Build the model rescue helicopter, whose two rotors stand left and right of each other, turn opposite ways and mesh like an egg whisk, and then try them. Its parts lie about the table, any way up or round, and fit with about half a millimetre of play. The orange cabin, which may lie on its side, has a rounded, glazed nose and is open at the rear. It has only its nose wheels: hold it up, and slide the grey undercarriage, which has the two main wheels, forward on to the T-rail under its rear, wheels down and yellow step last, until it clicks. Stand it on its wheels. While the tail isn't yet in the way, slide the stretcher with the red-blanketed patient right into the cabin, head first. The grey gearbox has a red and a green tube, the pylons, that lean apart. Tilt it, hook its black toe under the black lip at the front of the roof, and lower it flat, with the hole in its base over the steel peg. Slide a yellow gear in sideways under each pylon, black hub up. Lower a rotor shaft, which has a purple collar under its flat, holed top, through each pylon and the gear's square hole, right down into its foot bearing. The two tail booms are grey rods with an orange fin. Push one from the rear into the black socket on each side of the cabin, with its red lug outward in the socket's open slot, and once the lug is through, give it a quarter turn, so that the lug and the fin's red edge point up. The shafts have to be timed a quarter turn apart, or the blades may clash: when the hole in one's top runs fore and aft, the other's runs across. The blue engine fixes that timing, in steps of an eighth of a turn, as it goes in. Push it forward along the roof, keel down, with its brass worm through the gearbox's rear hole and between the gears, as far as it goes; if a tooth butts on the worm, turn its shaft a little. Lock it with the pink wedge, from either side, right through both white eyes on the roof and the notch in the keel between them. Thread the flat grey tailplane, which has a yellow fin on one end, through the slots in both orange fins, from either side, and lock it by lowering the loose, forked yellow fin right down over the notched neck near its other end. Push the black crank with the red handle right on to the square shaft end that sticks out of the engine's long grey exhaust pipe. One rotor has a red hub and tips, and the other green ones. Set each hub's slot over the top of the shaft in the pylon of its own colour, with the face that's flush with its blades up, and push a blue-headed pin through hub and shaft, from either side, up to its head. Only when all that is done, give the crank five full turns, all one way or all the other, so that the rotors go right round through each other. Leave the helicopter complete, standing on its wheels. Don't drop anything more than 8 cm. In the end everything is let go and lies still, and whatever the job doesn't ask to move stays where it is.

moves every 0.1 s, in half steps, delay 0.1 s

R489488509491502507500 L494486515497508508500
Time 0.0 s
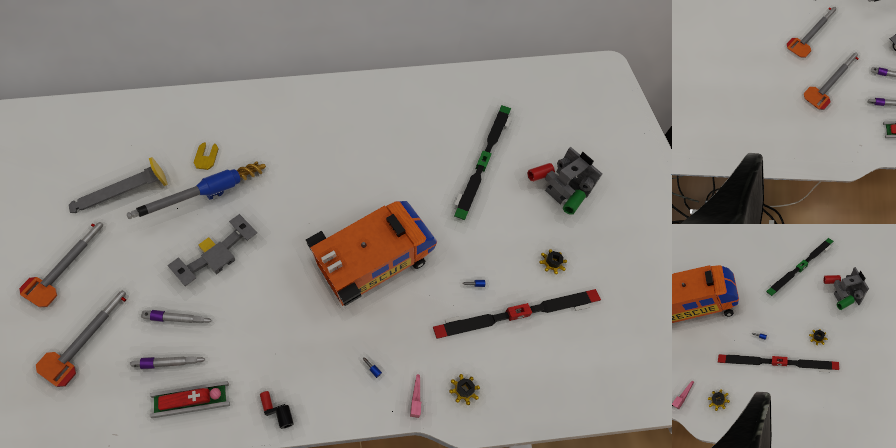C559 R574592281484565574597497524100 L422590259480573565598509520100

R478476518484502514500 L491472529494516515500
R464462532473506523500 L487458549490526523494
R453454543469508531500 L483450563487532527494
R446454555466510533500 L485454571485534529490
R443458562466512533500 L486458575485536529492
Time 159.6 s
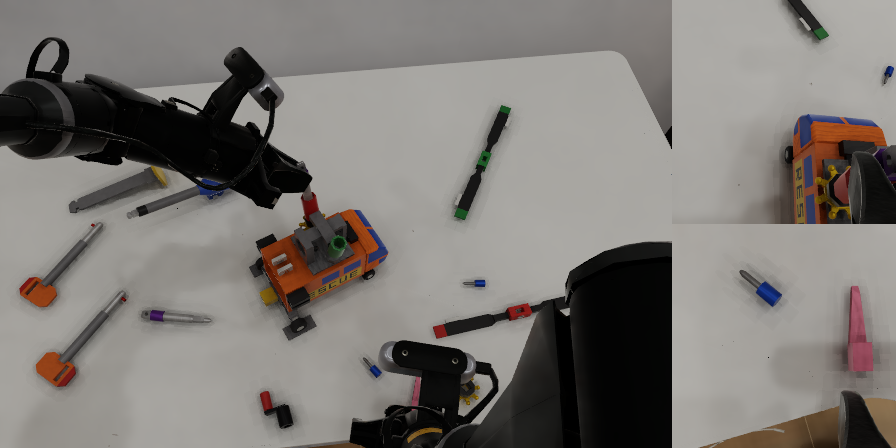C559 R522672287506590544598504479028 L493636347569569521549476416012

hold
hold
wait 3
L500506498
L500512498
L502514496
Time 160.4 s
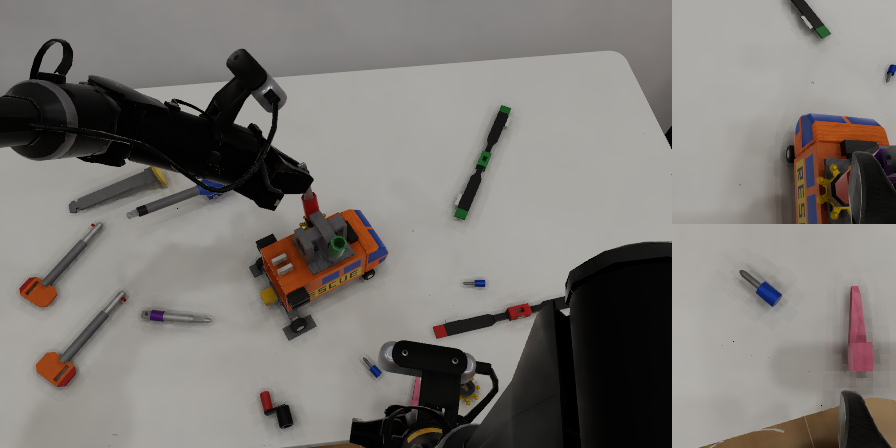C559 R522672287506590544598504479028 L493637347569570521550477416012

L502514498
L502508500
L502504500
hold
hold
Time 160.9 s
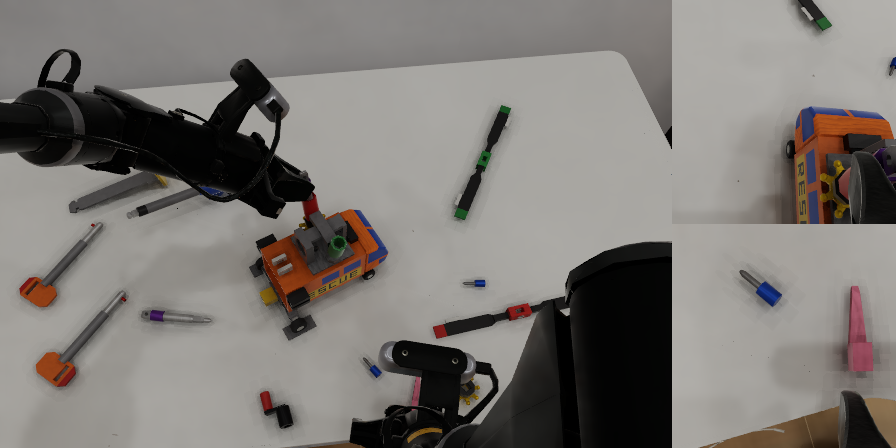C559 R522672287506590544598504479028 L494639346568570521550477416012

hold
L500502500
L500508498
L500510498
L502512498
L502508498
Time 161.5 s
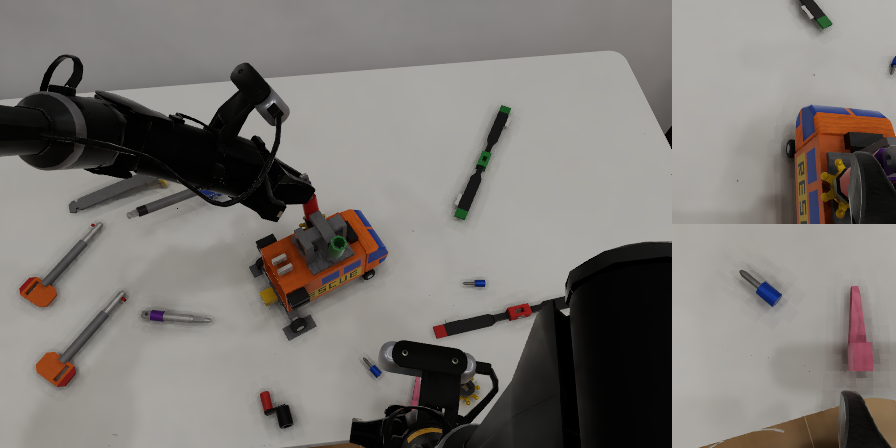C559 R522672287506590544598504479028 L494640346569569521550477416012

L500504500
L500504500
L500504498
L500504498
L500504500
L500504500
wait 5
L500502500500498500514
L500502500500498500510
L500502498500500500506
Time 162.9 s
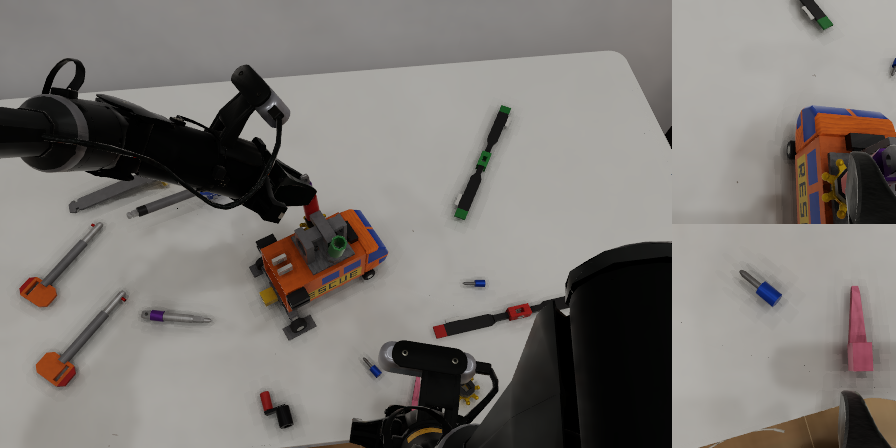C559 R522672287506590544598504479028 L494642346568570522550477417022

L498494500
L498490502
L500490502
L488480499
L476470496
L469462493
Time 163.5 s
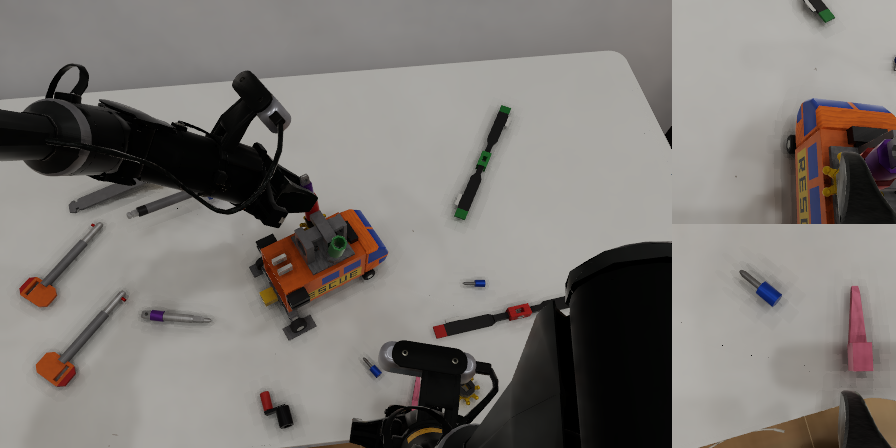C559 R522672287506590544598504479028 L493641345568570522550477417022

L467460491
L477470492
L489482493
L499490494
L501492494
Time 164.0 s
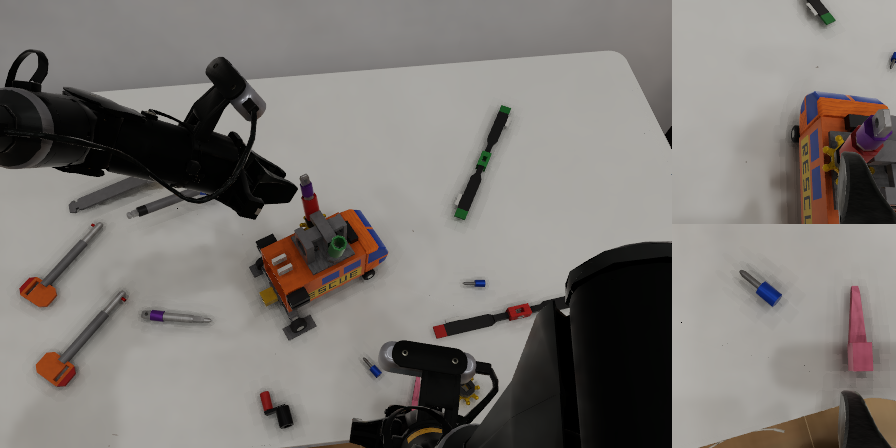C559 R522672287506590544598504479028 L488637345568569523551477417022

L501492494
L501492494
L500494496
L500496498
hold
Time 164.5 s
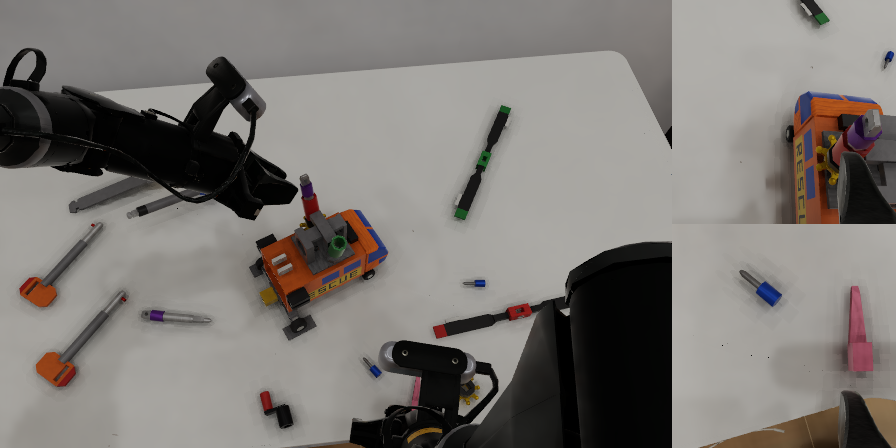C559 R522672287506590544598504479028 L489636344569569522550477416022

hold
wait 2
R482506502493492505500 L492508499490492501500
R464512502485486510500 L482516498482484500500
R445514502476478516500 L472522497472476501500
R435512503470474521500 L466528496466470500500
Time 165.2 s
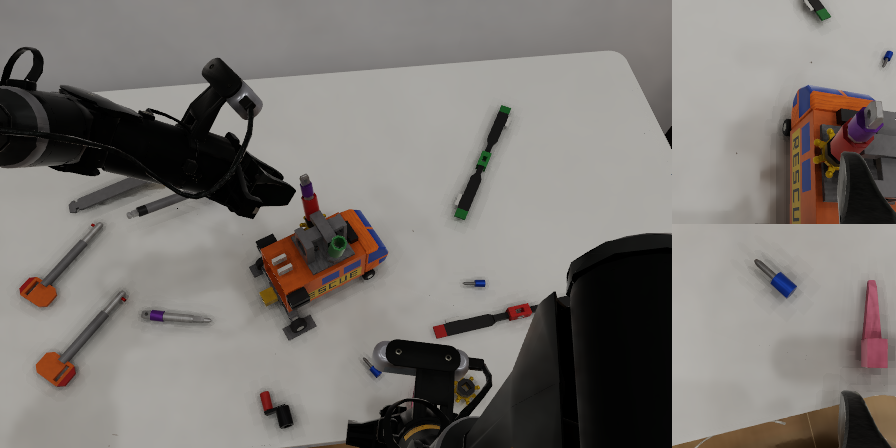C559 R518674286499593536599506487028 L486638344567571520556468424022

R433508503468470521500 L464532494464466500500
R438502502466468519500 L462536494464466500500
R453496503466464515505 L462538494464464500500
R467492505467462513505 L462540494462464502500
R489488509467460505505 L461544492462464502500
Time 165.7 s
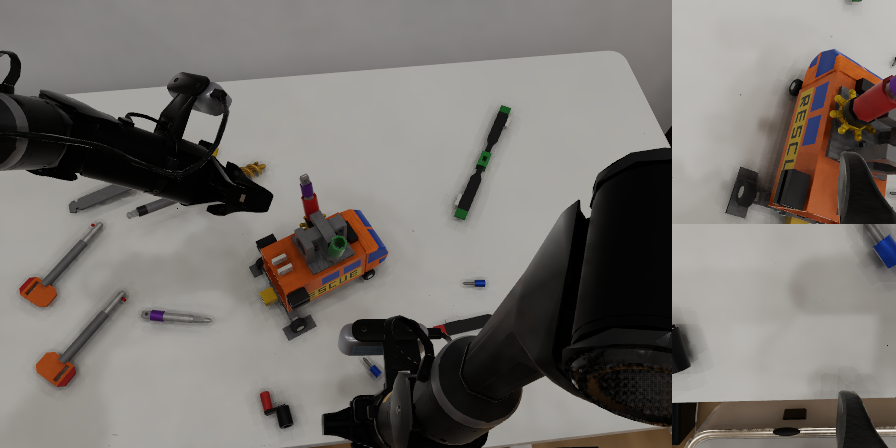C559 R510676286486598511599514507032 L478642343564575517571451450022

R507484513468460501500 L459544492461464504500
R530482519471460493500 L459544492463464504500
R550480525473460487500 L461542492463462504500
R567480533480464482500 L463540490467464505500
R573480536484468480500 L465538490470468503500
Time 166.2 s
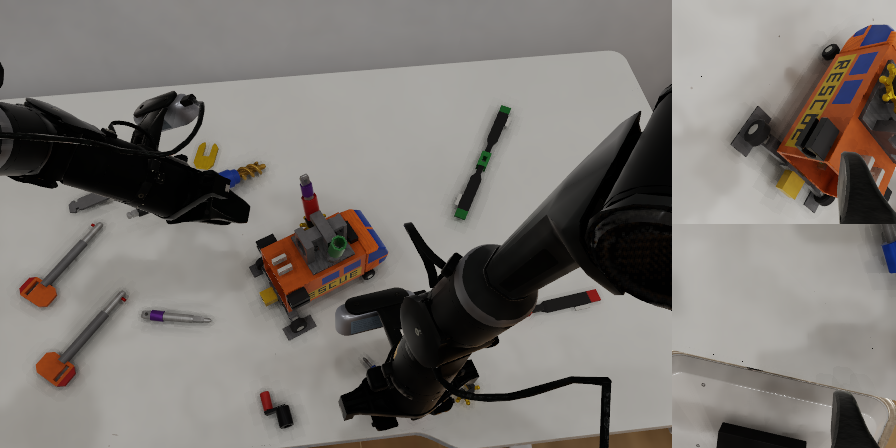C559 R518675288492599489595511529034 L471648341560578513579443479022

R565480535488476483500 L471536493476474503500
R567478537490480481500 L473534493477476504500
R570478539492480479500 L475532493477476504500
R576476542494482477500 L475532491477474504500
R555480534496488483500 L479528494483480504500
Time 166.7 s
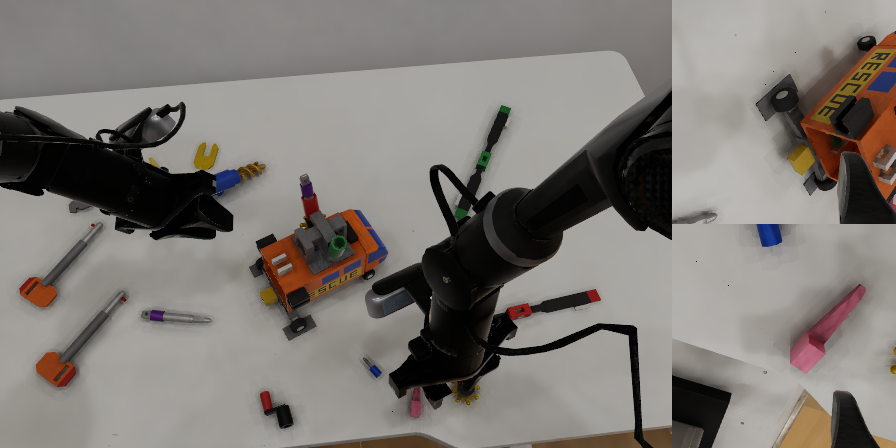C559 R536672294510598481589500545034 L466652339558581511581441505022

R528484521499494492500 L475530493479476504504
R507488513 L469534491475472505500
R499490510 L463538488469464505500
R497490510 L459540486467462505500
R497490510 L459540486465460504500
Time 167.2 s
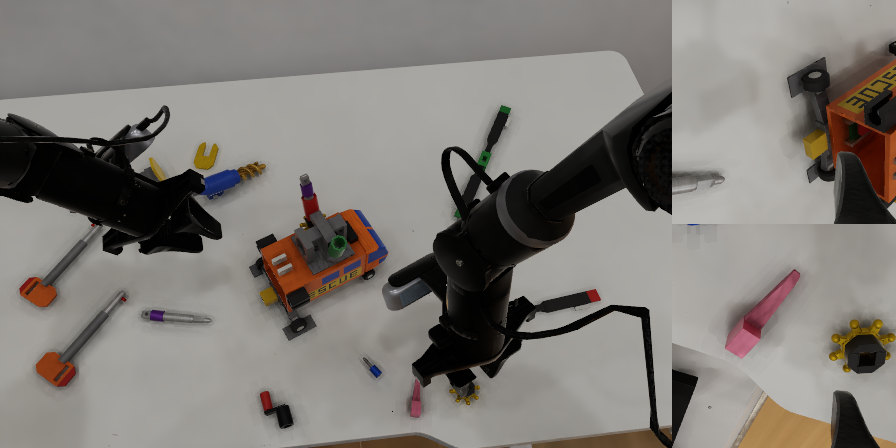C559 R539671295513597480588498547034 L461655337556582508578444529025

R497492508 L459538484467460507500
R498494504 L462538482467460507500
L462538482467460507500
L462538482467460505500
L462538482467460507500
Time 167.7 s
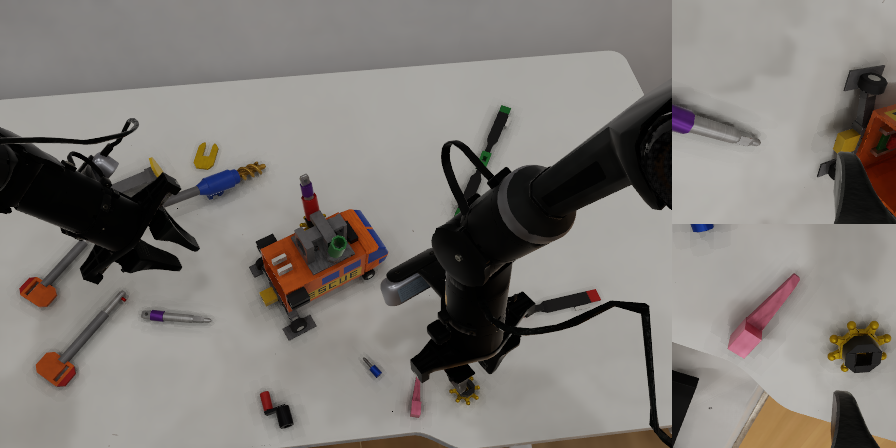C559 R538670296513597481588498547034 L453660333553585503566456560025

L464536480469460507500
L464536480469460507500
L464534480469460507500
L462536480469458507500
L462534478469458507500
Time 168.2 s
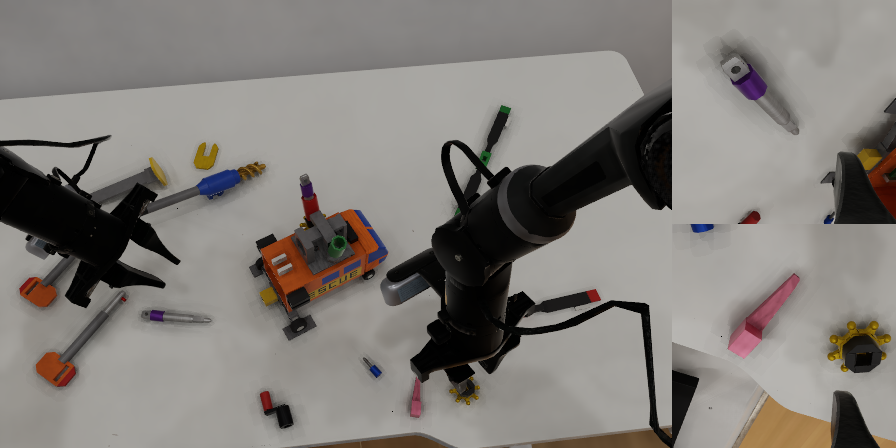C559 R538670296513597481588498547034 L445665327551586499545475586025

L464534478469458507500
L476528483479472506500
L477528486481476506500
L477526486481476506500
L477526486481474506500
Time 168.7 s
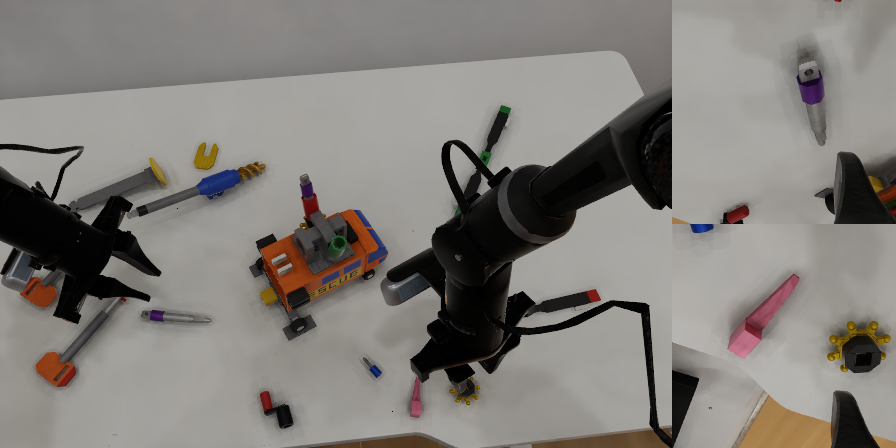C559 R538670296513597481588498547034 L441667324549587496526490596025

L483524488487482505500
L485522488489484505500
L485522488487484505500
L481524488487482507500
L481524488485480507500
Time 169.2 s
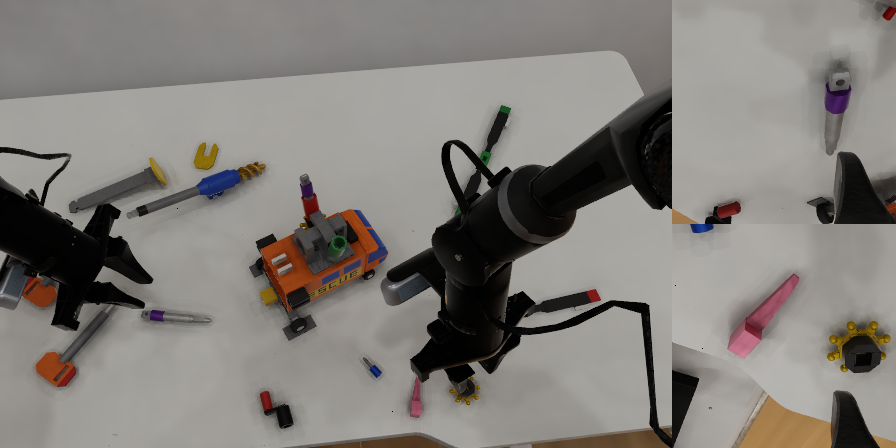C559 R538670296513597481588498547034 L439668322549587495515498599025

L483522488489486505500
L489520491493490505500
L492518495496496504500
L494516497
L494516497
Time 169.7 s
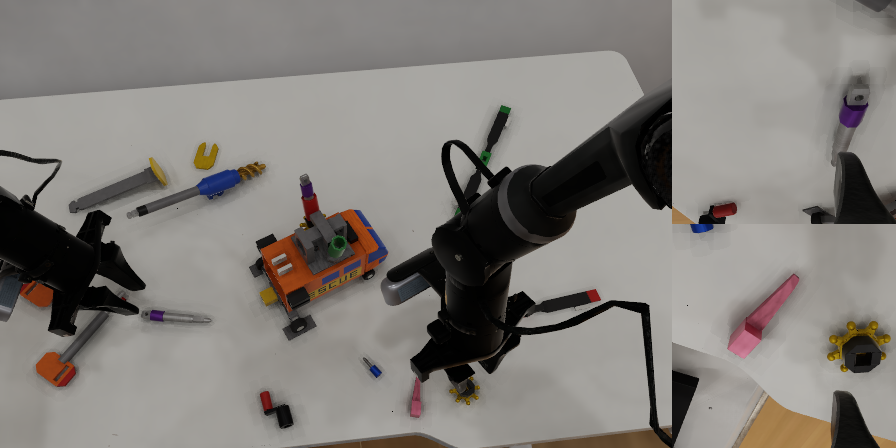C559 R538670296513597481588498547034 L437669320548587493509503600025

L496514500
L496512502
L496508504
L498504504
L498500504
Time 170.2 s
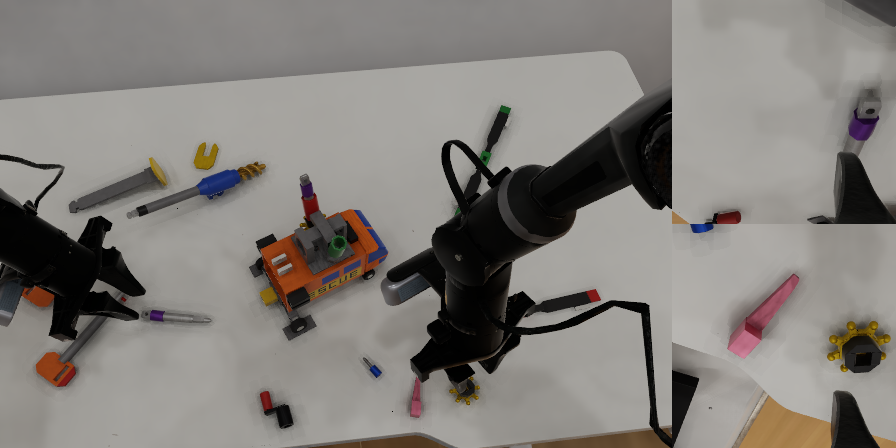C559 R538670296513597481588498547034 L437671319547588493509504600025

hold
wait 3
R502518496
R505532492
R505538492
R507540491
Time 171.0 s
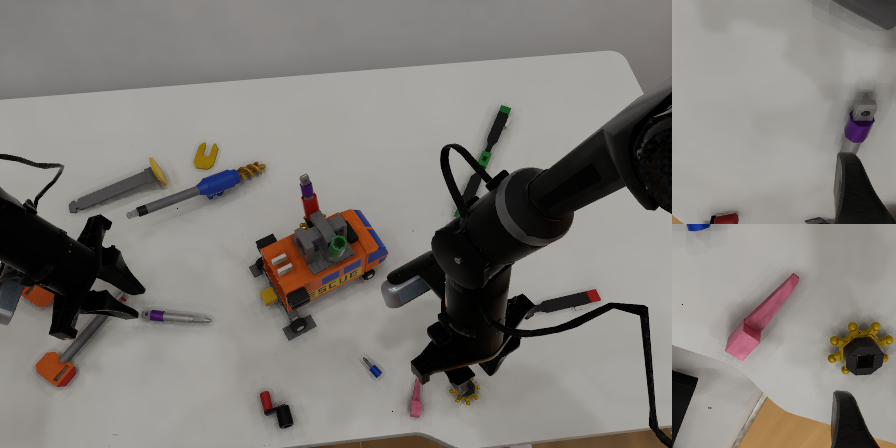C559 R538673296513597481588498547034 L437671320547588493509503600025

R507536489
R507532487
R507530487
R507526489
R507524489
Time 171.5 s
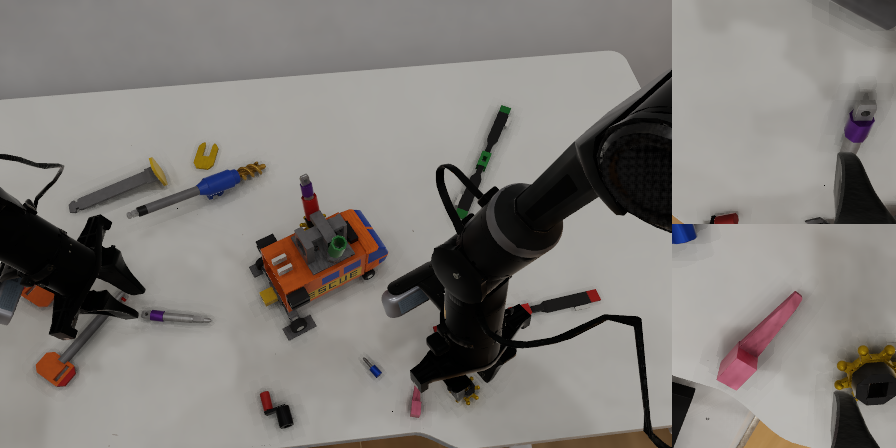C559 R539678296512598482588498547034 L437671320547588493509503600025

R507524489
R507526487
R507520489
R505514488
R505510490
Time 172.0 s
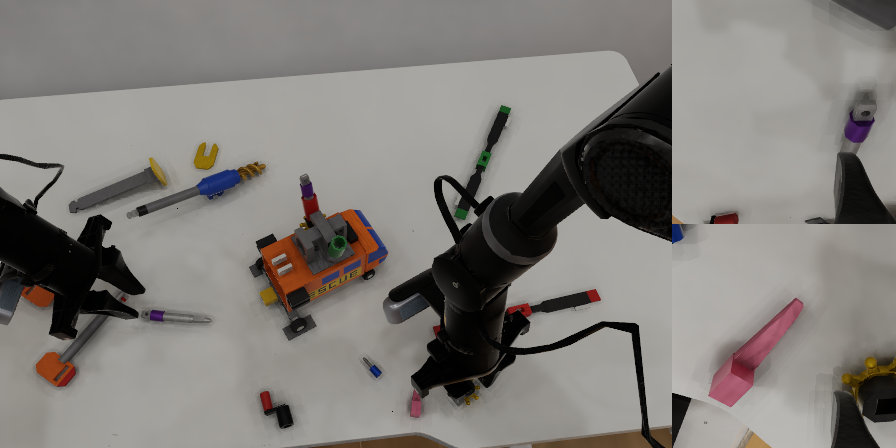C559 R539680295512598482588497547034 L437671320547588493509503600025

R505510488
R505510490
R505510490
R503506490
R503504494
R500502496
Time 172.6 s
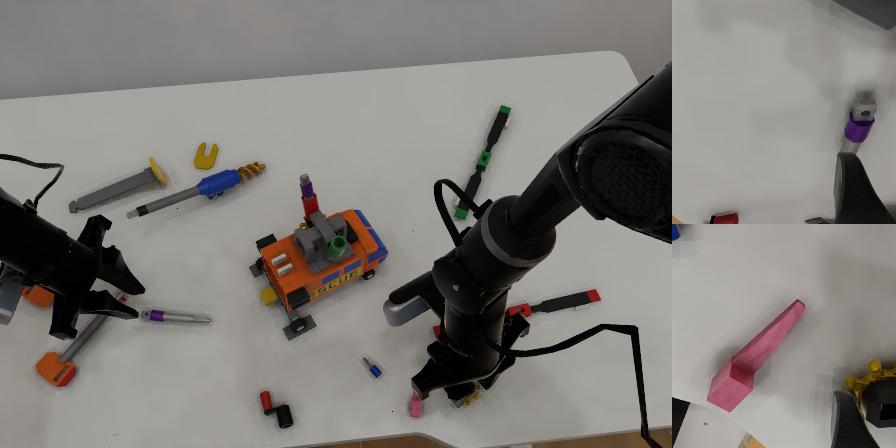C559 R539681295512598482589498546034 L437671320547588493509503600025

hold
hold
hold
R500500500498500500476
R500500500498500500476
R502500500498500500488
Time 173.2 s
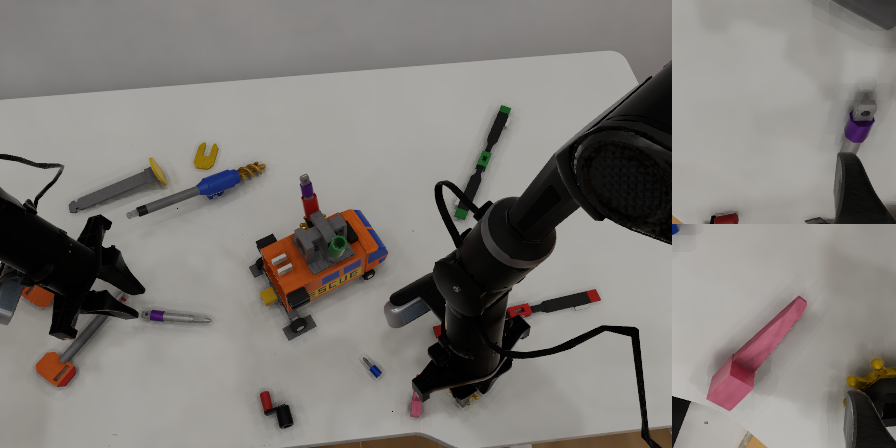C559 R539682294512597481588498547020 L437671320547588493509503600025

R502500498498500500491
R502500498498500500491
R502500498498500498491
R502482498
R502466498
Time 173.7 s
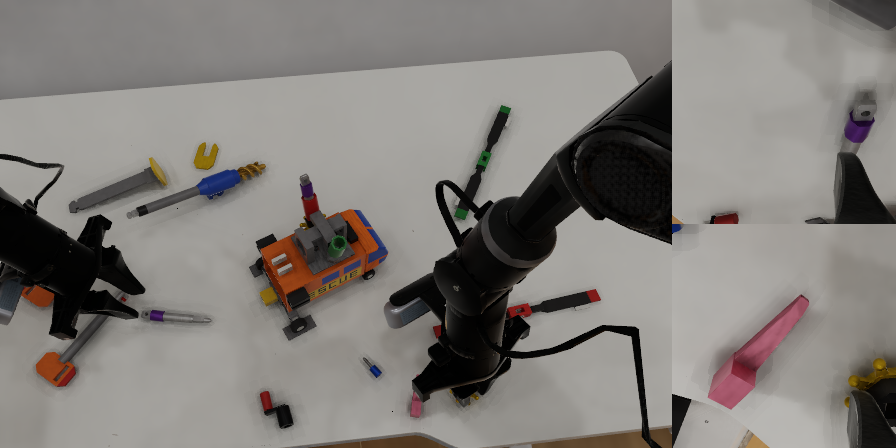C559 R540681294512597480588498547020 L437671320547588493509503600025

R500450498
R496440502
R498456504
R498474504
R498488504
